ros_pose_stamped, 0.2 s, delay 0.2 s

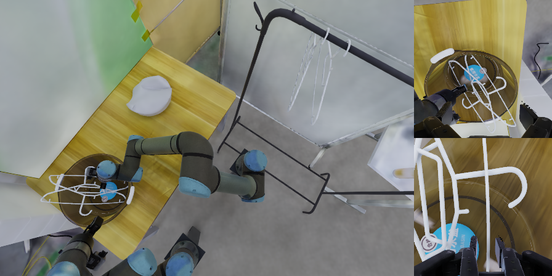R 608 255 75, 33 30 -89, 55 -83 -7, 27. L 375 357 402, 44 -1 -90, 2 100 0, 88. Camera 85 -6 1239, 17 -23 -96, -80 -61 0
right_pose: {position: {x: 0.6079, y: 0.2546, z: 0.0752}, orientation: {x: -0.934, y: -0.274, z: -0.208, w: 0.100}}
right_gripper: {position: 0.0272}
left_pose: {position: {x: 0.3745, y: 0.3570, z: 0.4020}, orientation: {x: 0.011, y: 0.974, z: 0.000, w: 0.225}}
left_gripper: {position: 0.0876}

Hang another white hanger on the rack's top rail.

right_pose: {position: {x: 0.6081, y: 0.2547, z: 0.0752}, orientation: {x: -0.934, y: -0.273, z: -0.208, w: 0.100}}
right_gripper: {position: 0.0002}
